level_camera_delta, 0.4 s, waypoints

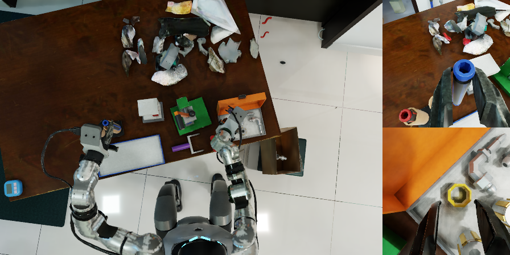R 159 1163 140, 34 80 50, 83 0 -56, 36. L -249 884 105, 19 41 89, 98 0 -20, 18. Camera 1189, 0 99 10, 100 0 0

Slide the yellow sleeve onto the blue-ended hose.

R507513509501500499500 L500500500500500500482
